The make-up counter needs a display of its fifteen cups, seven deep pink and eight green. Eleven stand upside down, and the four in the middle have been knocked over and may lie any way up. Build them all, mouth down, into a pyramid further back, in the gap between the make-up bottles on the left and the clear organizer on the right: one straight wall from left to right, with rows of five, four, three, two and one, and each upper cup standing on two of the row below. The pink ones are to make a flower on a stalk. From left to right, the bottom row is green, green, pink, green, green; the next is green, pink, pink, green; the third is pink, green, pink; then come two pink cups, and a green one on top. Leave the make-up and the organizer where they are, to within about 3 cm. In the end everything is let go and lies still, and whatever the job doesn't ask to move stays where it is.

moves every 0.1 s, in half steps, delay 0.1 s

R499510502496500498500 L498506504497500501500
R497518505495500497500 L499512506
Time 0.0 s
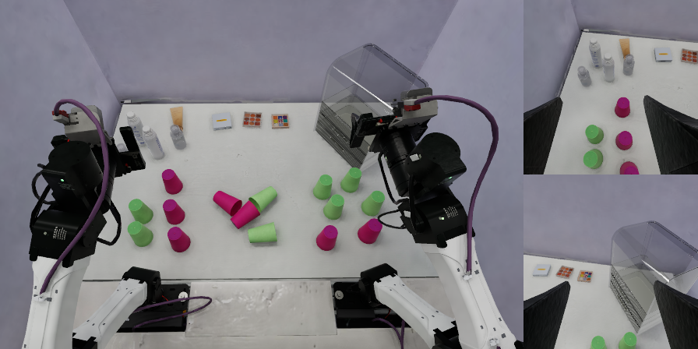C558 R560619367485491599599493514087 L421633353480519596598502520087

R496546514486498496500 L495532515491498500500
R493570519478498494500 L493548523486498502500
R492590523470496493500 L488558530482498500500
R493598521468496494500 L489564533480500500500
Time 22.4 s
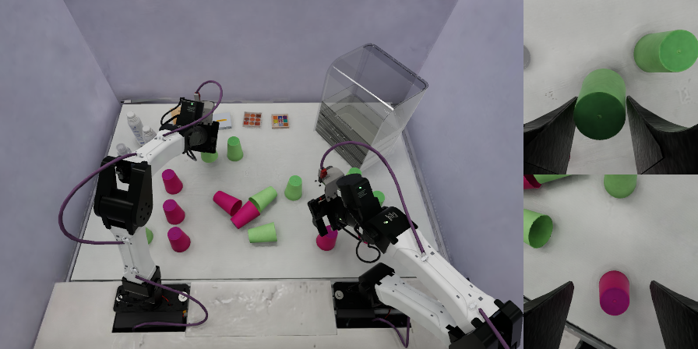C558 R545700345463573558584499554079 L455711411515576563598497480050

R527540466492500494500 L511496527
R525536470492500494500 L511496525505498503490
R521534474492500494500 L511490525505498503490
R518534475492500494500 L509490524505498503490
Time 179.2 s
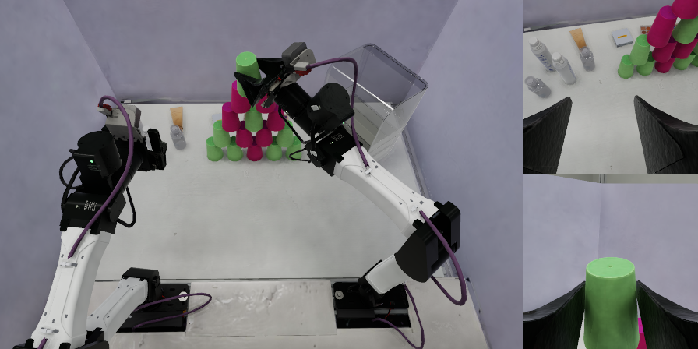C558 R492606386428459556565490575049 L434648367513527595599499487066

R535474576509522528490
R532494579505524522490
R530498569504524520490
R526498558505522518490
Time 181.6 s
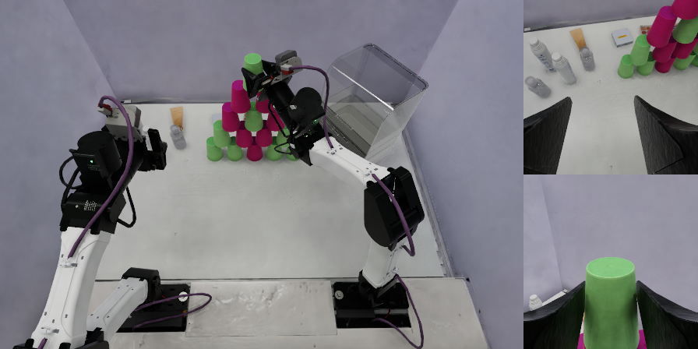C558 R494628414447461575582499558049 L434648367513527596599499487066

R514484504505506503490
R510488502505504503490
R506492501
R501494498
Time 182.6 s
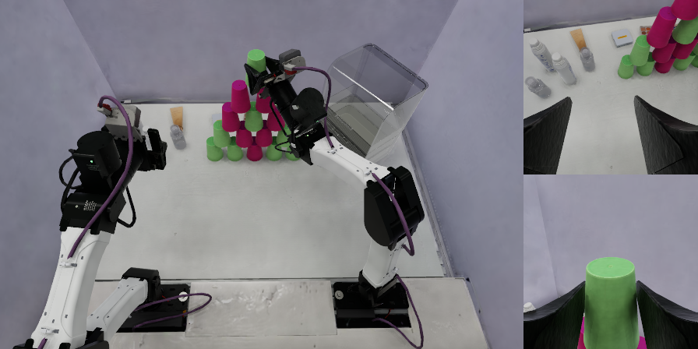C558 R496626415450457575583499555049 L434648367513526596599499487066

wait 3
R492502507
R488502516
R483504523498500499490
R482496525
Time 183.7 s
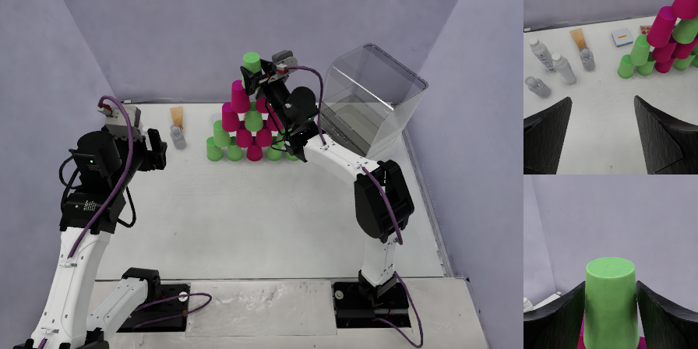C558 R493632419449460576583499555049 L434648366513527596599499487066

R498486499
R499484497505500504490
R499488497505500504490
R499492497
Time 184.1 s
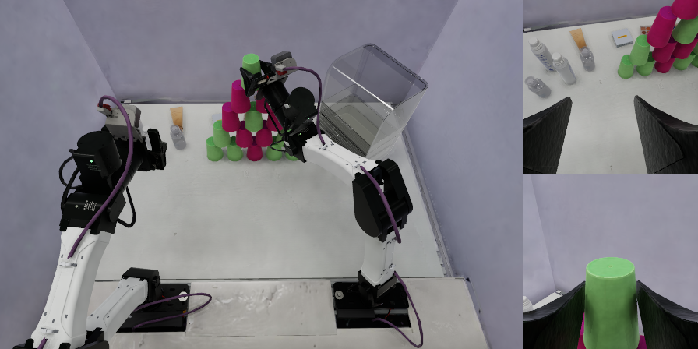C558 R493633420449461576583499555049 L434648366513527596599499487066

R500494496
R500496496
R500498496
hold
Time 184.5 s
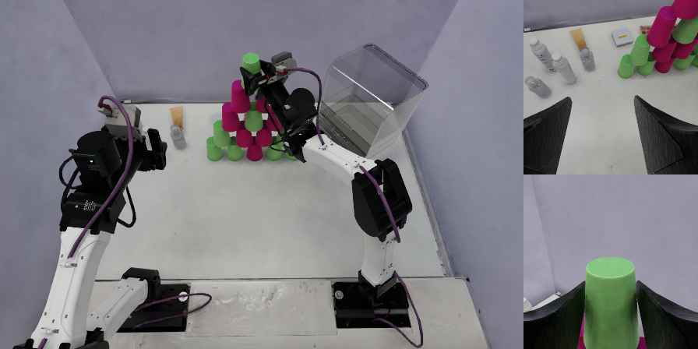C558 R493633420449459576583499555049 L434648366513527596599499487066

hold
hold
hold
R499498497502500501530
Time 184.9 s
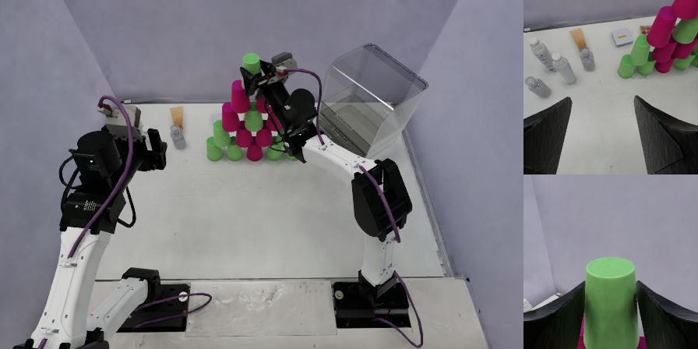C558 R493633420449459576583499555049 L434648366513527596599499487066

R498498499502500501530
R500498500500500500529
hold
hold
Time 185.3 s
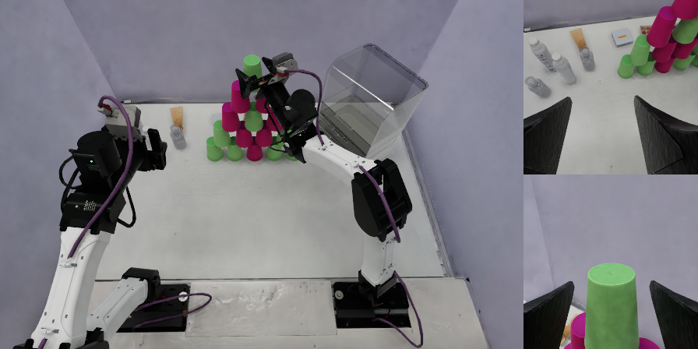C558 R493632420450458575583499555078 L434648366513527596599499487066

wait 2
R503494495
R506488487
R519466469
R532444451
R549438428
R561426407505500504500
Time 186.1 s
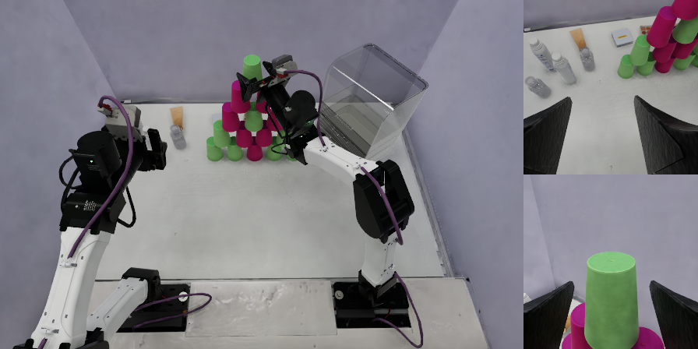C558 R494634418449462577583499555078 L434648366513527596599499487066

R556436413508500506500
R547478427506500505500
R538516443
R535542448
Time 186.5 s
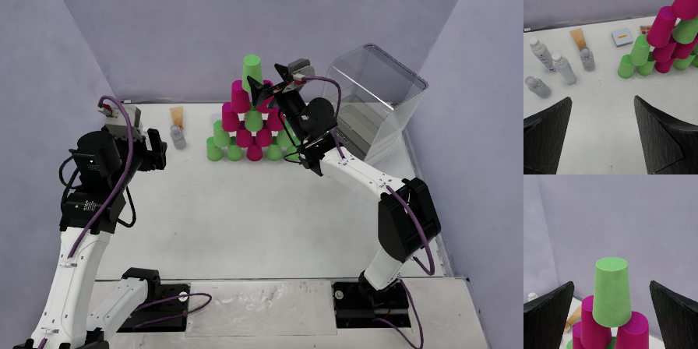C558 R502629407449460576584499555078 L434648366513527596599499487066

R529520456505500503500
R529488456512500508500
R529464456517498510500
R529464456517498510500
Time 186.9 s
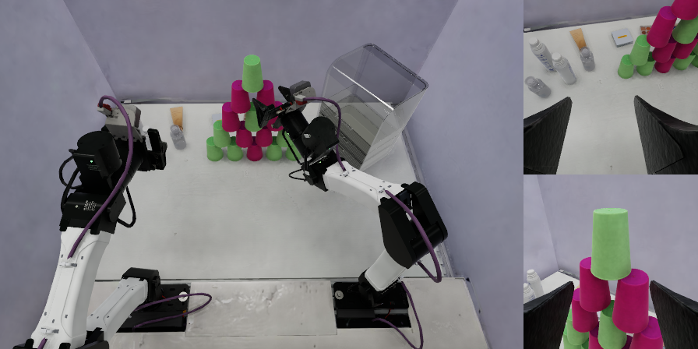C558 R504642403448466579584499555078 L434648366513527596599499487066

R525468461515498509500
R519468465514498509500
R517468468512498508500
R514462471512498508500
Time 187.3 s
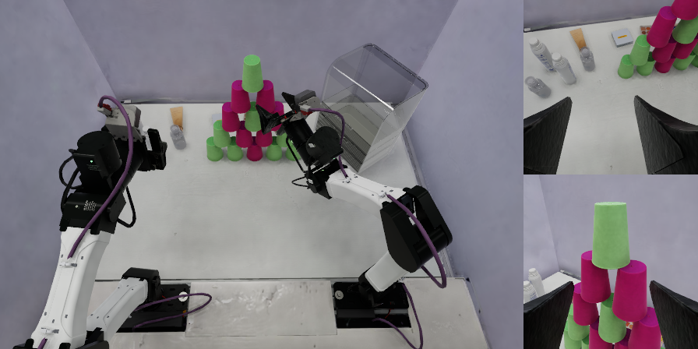C558 R507644400449464578584499555078 L434648366513527596599499487066

R515462472512498508500
R515464472512498508500
R515470472510498507500
R514468474510498507500
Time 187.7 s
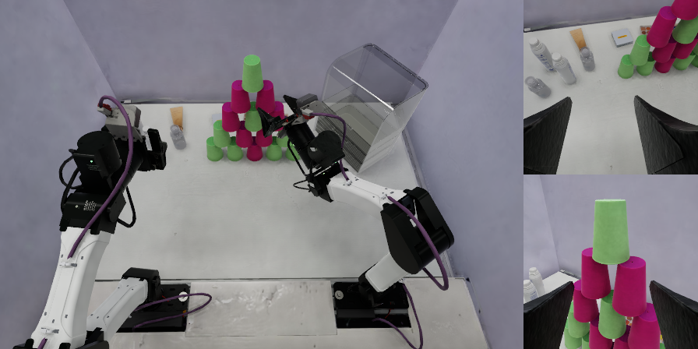C558 R508645398449464578584499555078 L434648366513527596599499487066

R511464476510498507500
R510460478510498507500
R509458480510498507500
R511458481510498507500
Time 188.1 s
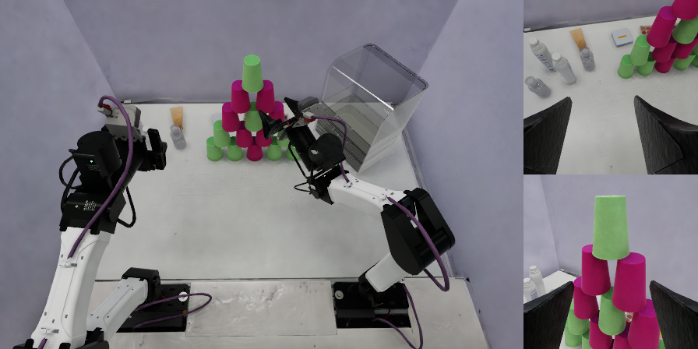C558 R508646398449463578584499555078 L434648366513527596599499487066

R511460481510498507500
R508464482508498506500
R503476488506498505500
R498494495
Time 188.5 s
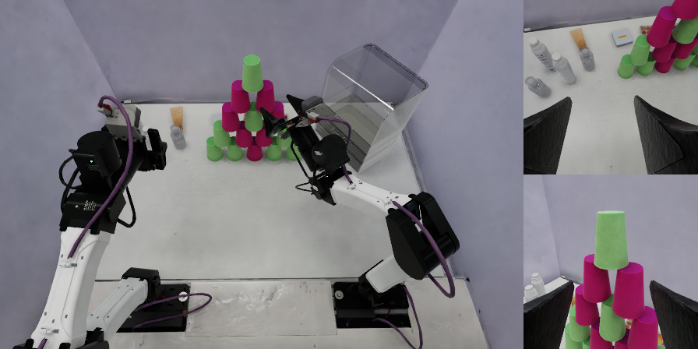C558 R510641395450459576584499555078 L434648366513527596599499487066

R495508502
R496512505
R496512505
R496512505
R496512505
R496512505
R497512505
R496512505
R497512505
R496510503
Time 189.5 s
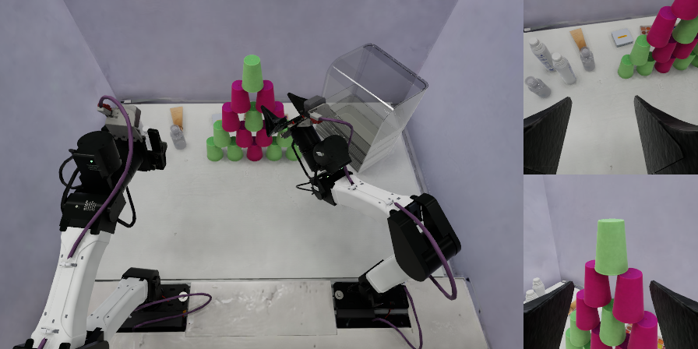C558 R510640395450457575584499555078 L434648366513527596599499487066

R498508504
hold
hold
hold
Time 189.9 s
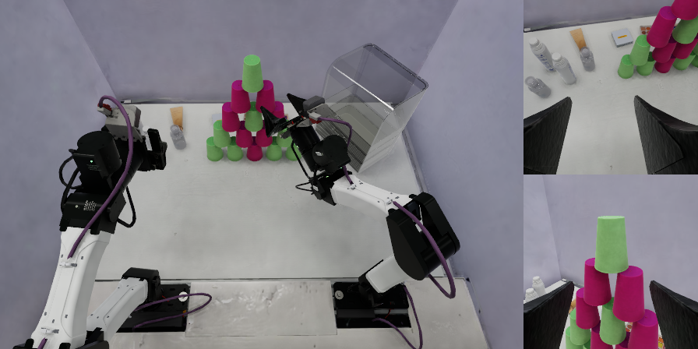C558 R510641395450458576584500555078 L434648366513527596599499487066

hold
hold
hold
hold
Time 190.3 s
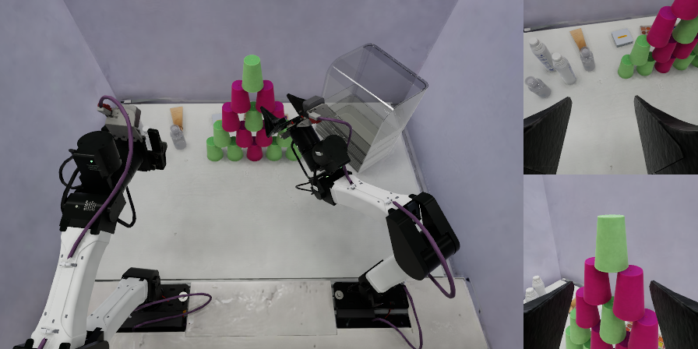C558 R510641395450458576584500555078 L434648366513527596599499487066

hold
hold
hold
hold
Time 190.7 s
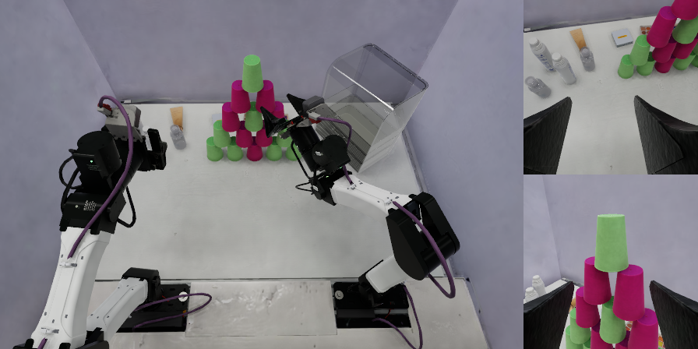C558 R510641395450458576584500555078 L434648366513527596599499487066

hold
hold
hold
hold
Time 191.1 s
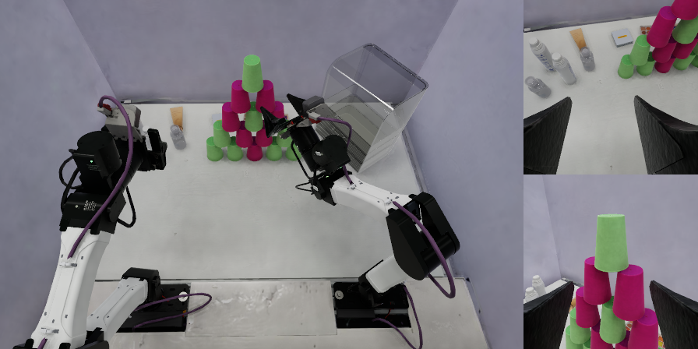C558 R510641395450458576584500555078 L434648366513527596599499487066

done
